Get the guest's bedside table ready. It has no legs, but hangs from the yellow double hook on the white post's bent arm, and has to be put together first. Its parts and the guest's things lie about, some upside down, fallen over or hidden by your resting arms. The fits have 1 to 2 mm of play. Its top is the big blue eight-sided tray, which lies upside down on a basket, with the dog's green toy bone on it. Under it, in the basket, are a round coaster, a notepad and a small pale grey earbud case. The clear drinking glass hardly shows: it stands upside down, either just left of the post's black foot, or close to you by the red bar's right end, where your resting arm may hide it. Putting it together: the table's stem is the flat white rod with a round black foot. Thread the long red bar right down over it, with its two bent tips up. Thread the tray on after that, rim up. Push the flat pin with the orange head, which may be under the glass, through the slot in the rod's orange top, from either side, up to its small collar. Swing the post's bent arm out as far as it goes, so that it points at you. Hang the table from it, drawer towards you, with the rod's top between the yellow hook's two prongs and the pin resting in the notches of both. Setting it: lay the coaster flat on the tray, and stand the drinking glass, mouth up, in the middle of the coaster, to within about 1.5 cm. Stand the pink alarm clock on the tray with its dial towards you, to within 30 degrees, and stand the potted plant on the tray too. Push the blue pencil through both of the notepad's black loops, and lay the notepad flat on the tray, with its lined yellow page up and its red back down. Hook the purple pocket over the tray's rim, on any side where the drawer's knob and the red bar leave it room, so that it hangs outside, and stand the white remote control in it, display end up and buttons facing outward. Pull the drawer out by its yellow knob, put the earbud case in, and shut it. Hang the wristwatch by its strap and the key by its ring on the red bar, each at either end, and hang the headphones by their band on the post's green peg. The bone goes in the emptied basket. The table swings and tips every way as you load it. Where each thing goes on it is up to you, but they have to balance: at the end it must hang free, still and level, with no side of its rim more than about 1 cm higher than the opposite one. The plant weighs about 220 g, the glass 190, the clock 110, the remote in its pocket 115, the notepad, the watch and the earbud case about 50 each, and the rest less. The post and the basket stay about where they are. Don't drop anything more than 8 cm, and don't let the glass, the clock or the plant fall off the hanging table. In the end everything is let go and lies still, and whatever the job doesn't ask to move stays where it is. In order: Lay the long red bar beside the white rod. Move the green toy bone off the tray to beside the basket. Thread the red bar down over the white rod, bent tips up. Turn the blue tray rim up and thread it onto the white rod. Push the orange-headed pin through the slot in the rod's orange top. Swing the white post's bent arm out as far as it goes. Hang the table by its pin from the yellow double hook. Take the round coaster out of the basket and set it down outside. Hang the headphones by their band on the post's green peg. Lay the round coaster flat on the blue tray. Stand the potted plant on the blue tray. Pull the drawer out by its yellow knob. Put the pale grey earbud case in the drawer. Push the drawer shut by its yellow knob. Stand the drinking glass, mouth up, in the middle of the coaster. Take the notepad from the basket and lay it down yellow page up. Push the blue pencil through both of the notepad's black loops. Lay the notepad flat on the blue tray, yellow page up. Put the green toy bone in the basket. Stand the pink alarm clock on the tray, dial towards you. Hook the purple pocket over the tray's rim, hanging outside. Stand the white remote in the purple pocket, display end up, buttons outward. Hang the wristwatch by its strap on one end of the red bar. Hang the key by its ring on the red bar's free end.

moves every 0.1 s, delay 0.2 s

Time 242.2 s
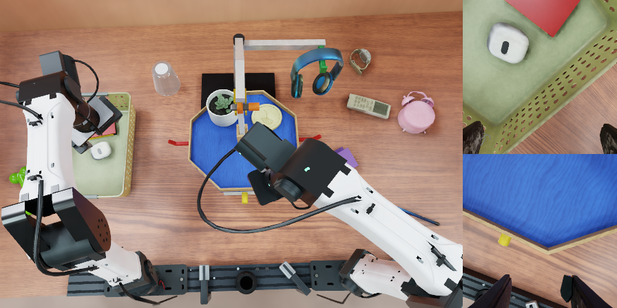C572 R519675285492599515594502534041 L420688322496599514572494569080

R482508493498522494500 L476532488497512506500
R482509494498521494500 L486532493497508504500
R484509495499519494500 L492532496497505503500
R488509497500516495500 L494530494496503501500
